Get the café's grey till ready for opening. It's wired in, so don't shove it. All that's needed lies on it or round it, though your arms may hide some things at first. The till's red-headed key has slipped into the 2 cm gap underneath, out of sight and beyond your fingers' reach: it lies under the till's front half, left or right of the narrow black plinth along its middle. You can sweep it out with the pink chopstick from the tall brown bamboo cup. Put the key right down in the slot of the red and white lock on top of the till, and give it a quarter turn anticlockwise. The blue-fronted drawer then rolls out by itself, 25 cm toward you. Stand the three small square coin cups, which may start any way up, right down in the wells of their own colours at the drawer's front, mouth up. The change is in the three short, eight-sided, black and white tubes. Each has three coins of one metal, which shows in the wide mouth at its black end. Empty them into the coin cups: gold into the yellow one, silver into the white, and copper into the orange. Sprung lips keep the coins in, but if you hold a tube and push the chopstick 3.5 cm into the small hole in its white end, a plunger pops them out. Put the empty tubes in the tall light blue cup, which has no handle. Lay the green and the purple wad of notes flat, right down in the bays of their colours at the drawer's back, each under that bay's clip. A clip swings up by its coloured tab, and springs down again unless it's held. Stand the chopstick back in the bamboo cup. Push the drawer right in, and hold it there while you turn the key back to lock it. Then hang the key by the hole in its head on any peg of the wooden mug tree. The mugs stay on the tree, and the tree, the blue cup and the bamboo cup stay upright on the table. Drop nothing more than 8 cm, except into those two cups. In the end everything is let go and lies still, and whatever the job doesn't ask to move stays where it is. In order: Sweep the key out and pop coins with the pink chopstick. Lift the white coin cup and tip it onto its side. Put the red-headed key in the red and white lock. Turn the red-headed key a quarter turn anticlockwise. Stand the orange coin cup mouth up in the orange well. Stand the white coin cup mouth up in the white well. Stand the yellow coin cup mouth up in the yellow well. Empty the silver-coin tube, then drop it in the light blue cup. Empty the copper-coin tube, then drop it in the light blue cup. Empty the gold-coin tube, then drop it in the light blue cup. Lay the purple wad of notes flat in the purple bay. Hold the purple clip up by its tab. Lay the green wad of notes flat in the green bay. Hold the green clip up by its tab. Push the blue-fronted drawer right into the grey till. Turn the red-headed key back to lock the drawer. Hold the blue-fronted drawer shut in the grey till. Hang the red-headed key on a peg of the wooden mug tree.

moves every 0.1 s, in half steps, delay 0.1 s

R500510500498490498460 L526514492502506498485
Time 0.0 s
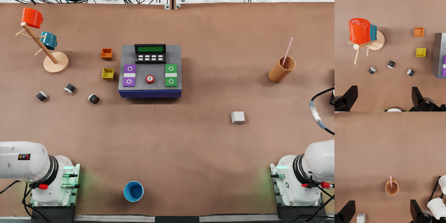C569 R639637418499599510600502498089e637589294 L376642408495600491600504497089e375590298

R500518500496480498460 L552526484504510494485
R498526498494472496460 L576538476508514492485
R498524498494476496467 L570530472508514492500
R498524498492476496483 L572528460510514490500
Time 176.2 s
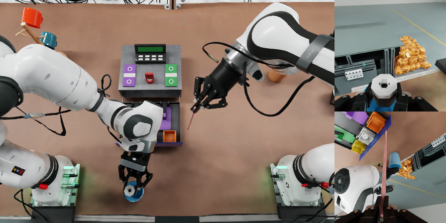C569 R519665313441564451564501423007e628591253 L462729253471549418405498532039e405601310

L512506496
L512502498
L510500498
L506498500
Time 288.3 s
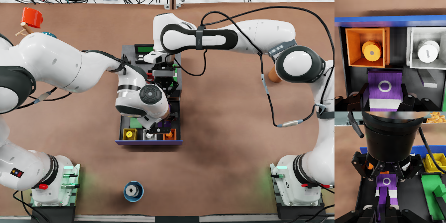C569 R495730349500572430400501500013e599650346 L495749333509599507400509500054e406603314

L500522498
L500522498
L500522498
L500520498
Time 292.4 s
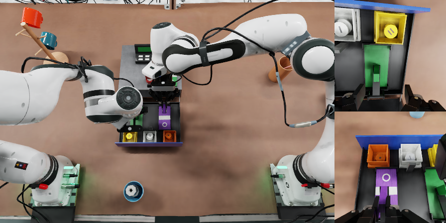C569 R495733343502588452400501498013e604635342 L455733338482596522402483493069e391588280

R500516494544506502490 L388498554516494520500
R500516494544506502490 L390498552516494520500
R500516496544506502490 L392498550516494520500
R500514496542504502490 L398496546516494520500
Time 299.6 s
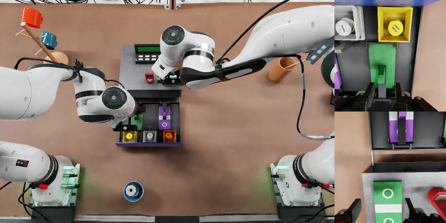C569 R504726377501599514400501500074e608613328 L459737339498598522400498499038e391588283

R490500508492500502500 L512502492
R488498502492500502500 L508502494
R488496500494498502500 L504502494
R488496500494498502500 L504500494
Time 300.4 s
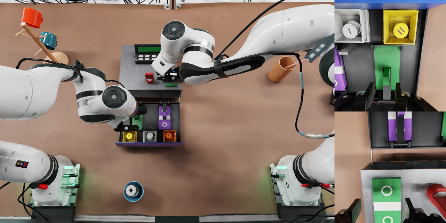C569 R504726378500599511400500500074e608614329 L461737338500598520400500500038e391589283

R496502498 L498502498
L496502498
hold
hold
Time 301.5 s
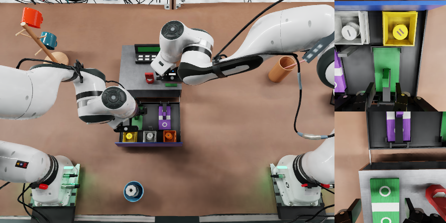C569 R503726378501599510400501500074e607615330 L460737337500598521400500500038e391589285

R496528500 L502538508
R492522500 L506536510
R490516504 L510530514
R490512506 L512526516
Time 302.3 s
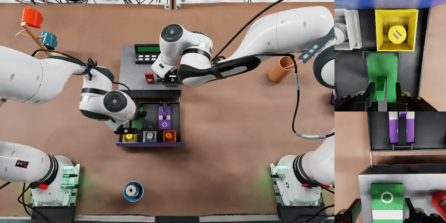C569 R504730377502600509400502500074e606616331 L459745337500598519400499501038e392591297

R490518508504498504500 L510500512
R490514508504498504500 L510498512
R490510508504498504500 L508498512
R490506508506498504500 L508500512
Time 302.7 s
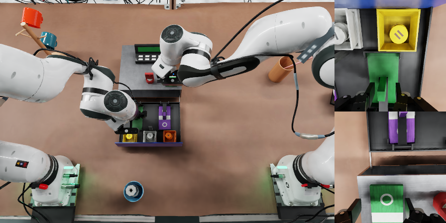C569 R504732377502600508400502500074e606617331 L460746337500598519400500500038e392592298

R490506508506498504500 L504502508
R490506508506498504500 L500502506
R494506508 L496502504
R496506504 L496502504
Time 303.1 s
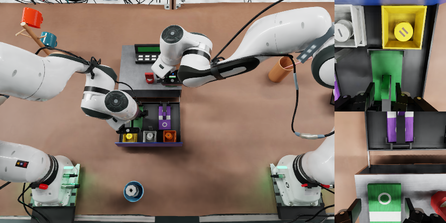C569 R503732378501600509400501499074e606617331 L461746338501598520400501500038e392592299

R500504502 L496500502
hold
hold
hold
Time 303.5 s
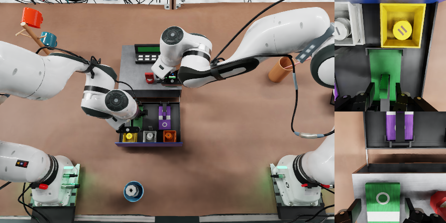C569 R503733379500599510400500499074e606618332 L461746339500598520400500499038e392592300

R502498498500502500460
R502498498500502500460
R502498498500500500460
R502498498500500500460
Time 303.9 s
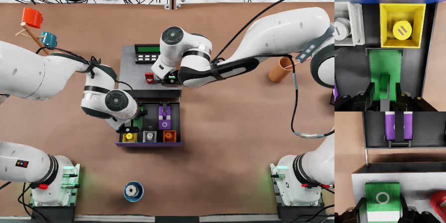C569 R503733379500599510400500500056e606618332 L461746339500598520400500499038e392592299

R502498498500500500460
R502498498500500500460
R502498498500500500460
hold
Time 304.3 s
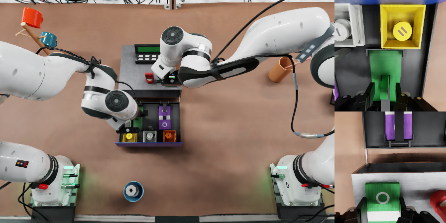C569 R503733379500599510400500500054e606618332 L461746338500598520400500500038e392592299

hold
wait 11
L500498500502500500462
L500498500502500500462
L498498500502500500464
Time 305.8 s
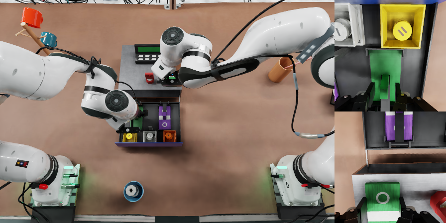C569 R503733378500599510400500500054e606617331 L461746338500598520400500500029e392592299

L498498500502500500480
L498500500502500502488
L498500500502500502488
L498500500502500502488
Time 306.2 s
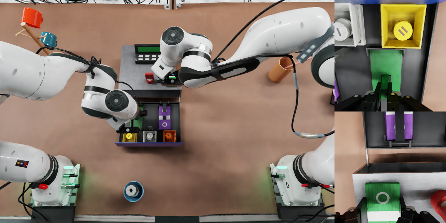C569 R503733379500599511400500500054e606617331 L461746338500598520400500500013e392592299

hold
hold
hold
hold
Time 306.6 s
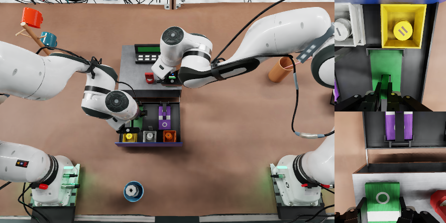C569 R503732379500599511400500500054e606617331 L461746338500598521400500500013e392592299

L498496500492500500490
L498492500486500500490
R508476486 L498486500478500500490
R514450472 L498484502474500498490
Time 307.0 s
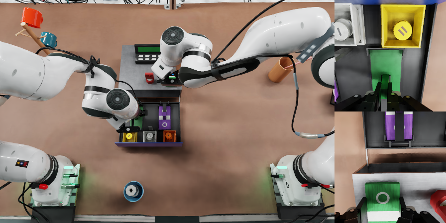C569 R503732379500599511400500500054e607617331 L461745338499598518400499499013e392592299

R518444470 L498486502478502498490
R522454446 L498488502480502498490
R526470426498500500490 L498488502480502498490
R526486408 L498486502478500498490
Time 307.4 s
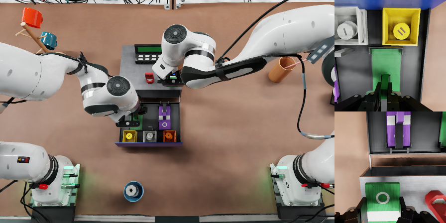C569 R504726373499599510400499499054e609612328 L461743339499600507400499500013e391591298

R520494424 L498488502480500498490
R514494426 L498488504478500498490
R506494422498502504490 L498486504472500498490
R500492414498502506490 L498484504468500498490
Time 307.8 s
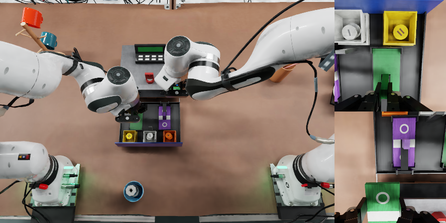C569 R507725360500600509400500499054e611607322 L461741339499600498400499500013e390591298

R498490430500502506490 L498488504470500498490
R492490430 L498492502468500496490
R486488428500504504490 L498494500462500496490
R478488418498504506490 L498494500458500496490
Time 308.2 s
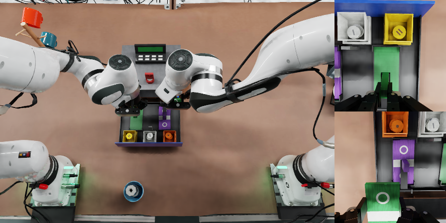C569 R507725348499600509400499499054e612603318 L461738341498599489400498500013e389592300

R476488434500502506490 L498496498462500494490
R470490432 L498498498460500494490
R464490428 L500496498458500494490
R458490418500502506490 L500494500456498494490
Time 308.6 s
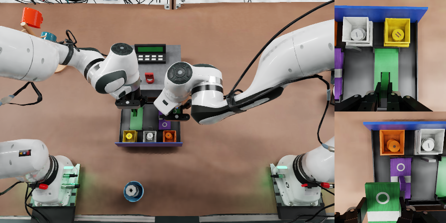C569 R505726337498600508400498499054e611601314 L461736342497597477400497500013e387593306

R460488432 L500496498460498492490
R452490434 L500496498458498492490
R444492436 L500496500456498492490
R434494430500502506490 L500494500454498492490
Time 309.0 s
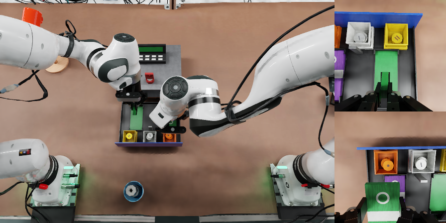C569 R501726325497600508400497500054e608601312 L461735343496593464400496501013e385597314

R440494446 L500496500458498492490
R422498462500500506490 L500496500458498492490
R404504476498500506490 L500496500456496492490
R386510480498500506490 L500494502454496492490
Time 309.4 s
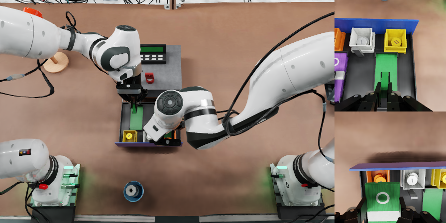C569 R496725315496600508400496500054e604602310 L461733345496588452400496501013e383601322

R400516484 L500496500460496492490
R394524494 L500496502458496492490
R390526506496502502490 L500496502456498492490
R378528512 L500494504454498492490
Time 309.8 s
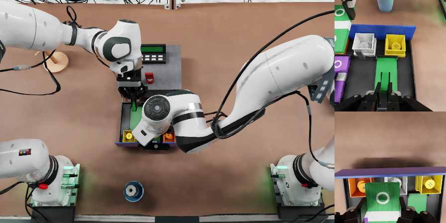C569 R485726312493599508400493500054e597607311 L461732346496581441400496501013e382607329

R394526512 L500496502458498492490
R394534518 L498496504456498492490
R392538524498502502490 L498494506452496492490
R394540528 L500494506452496492490
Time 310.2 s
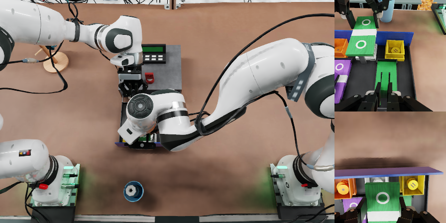C569 R472727312492599506400492500054e589615314 L461731348496572431400496501013e382614336

R416552546 L498496502460496492490
R440560556 L498498498470498490490
R460558556 L498500494478498490490
R470552554 L498502492482498490490
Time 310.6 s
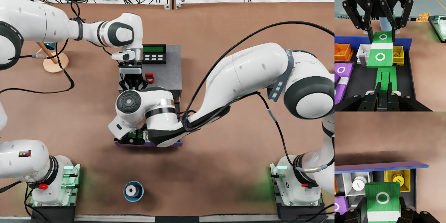C569 R463732318491599505400491503054e583623316 L461730349497563423400496501013e382621342

R474544548502494498490 L498502492484498492490
R474538542502494498490 L498502492484498492490
R476534534502494498490 L498502492484498492490
R478532530502494500490 L498502492484498490490
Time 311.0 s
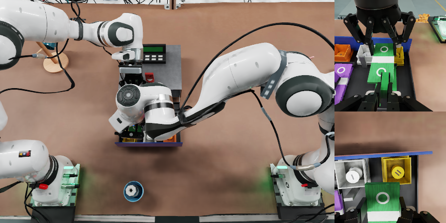C569 R463736324492600505400491504054e581627319 L461730349497563422400496501013e382622342

R480532526502492498490 L498502494486498492490
R480530526502492498490 L498502494488498492490
R480530528502494500490 L498502494488498492490
R482532528502494500490 L498502496488498492490
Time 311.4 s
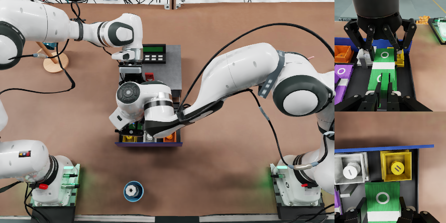C569 R462738326492600505400492503054e581628319 L461730349497561421400496500013e382622343

R482530530502494500490 L498502496488498492490
R482526526502494500490 L498502496488498492490
R480524524502494500490 L498502496490498492490
R480520522502494500490 L498502496490498492490
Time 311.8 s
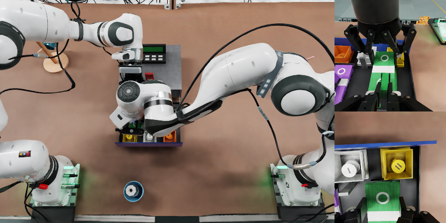C569 R462739327492600505400492503054e581629320 L461730349497561421400496500013e382622343

R482520520504494500490 L498502496490498492490
R482520520504494500490 L498502496490498492490
R482518520504494500490 L498502496490498492490
R482516518 L498502496490498492490
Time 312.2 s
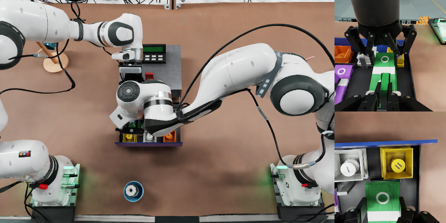C569 R462740328492600505400492502054e580630320 L461730349497561421400496500013e382622343

R484512512 L498502496490498492490
R490506506 L498502496490498492490
R494500500 L498502496490498492490
R500496496 L498502496490498492490
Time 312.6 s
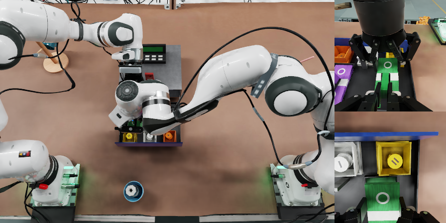C569 R460743331491599506400491500054e579633321 L461730349497561421400496500013e382622343

R504494496 L498502496490498492490
R506496496 L498502496490498492490
R506496498 L498502496490498492490
R506496498 L498502496490498492490
R506496498 L498502496490498492490
R506496498 L498502496490498492490
R506496498 L498502496490498492490
R506496498 L498502496490498492490
R506496498 L498502496490498492490
R506496498 L498502496490498492490
R506496498 L498502496490498492490
R506496498 L498502496490498492490
R504498498 L498502496490498492490
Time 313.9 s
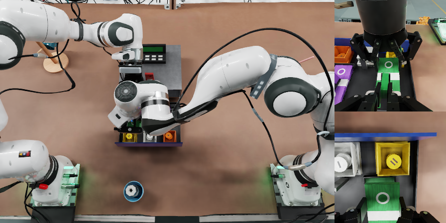C569 R459742330492599506400492500054e578633320 L461730349497561421400496500013e382622343

R504498498 L498502496490498492490
L498502496490498492490
L498502496490498492490
L498502496490498492490
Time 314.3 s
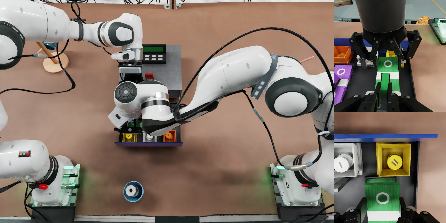C569 R460742330492599507400492500054e578633320 L461730349497561421400496500013e382622343

L498502496490498492490
R502510502 L498502496490498492490
R500516502 L498502496490498492490
R500520502502502500490 L498502496490498492490
R498524502 L498502496490498492490
R494528500 L498502496490498492490
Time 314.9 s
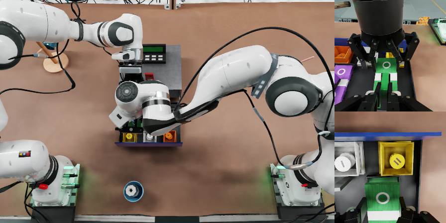C569 R461743331493600507400493500054e579633320 L461730349497561421400496500013e382622343

R492530500504502502490 L498502498490498492490
R488530498 L498502498490498492490
R484526498504500504490 L498502498490498492490
R482522496504500504490 L498502498490498492490
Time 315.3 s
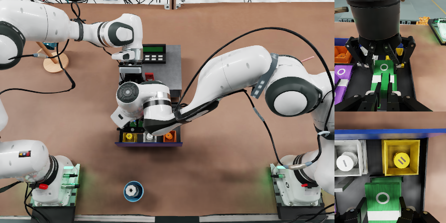C569 R463744331494600507400494500054e579633321 L461730349497561421400496500013e382622343

R480518496504500506490 L498502498490498492490
R480518498504500506490 L498502498490498492490
R480518498504500504490 L498502498490498492490
R480516500504500504490 L498502498490498492490
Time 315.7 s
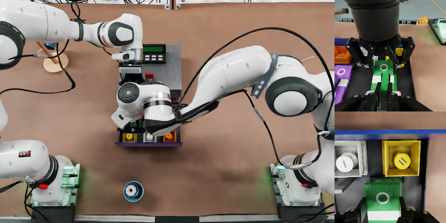C569 R463745331494600507400494500054e579633321 L461730349497561420400496500013e382622343

R482516498 L498502498490498492490
R484512498 L498502498490498492490
R488508500 L498502498490498492490
R490504504 L498502498490498492490
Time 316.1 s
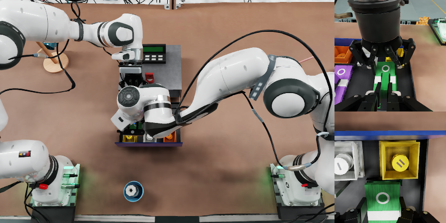C569 R461747330492599508400492500054e578634320 L461730349497561420400496500013e382622343

R492500504 L498502498490498492490
R494498504 L498502498490498492490
L498502498490498492490
L498502498490498492490
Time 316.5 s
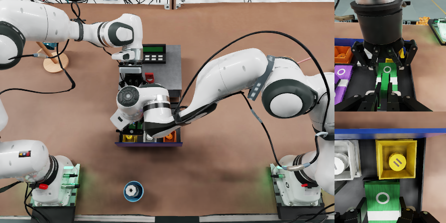C569 R460747331492599508400491500054e577635320 L461730349497561420400496500013e382622343

L498502498490498492490
R504500498 L498502498490498492490
R504500500 L498502498490498492490
R504500500 L498502498490498492490
R504500500 L498502498490498492490
L498502498490498492490
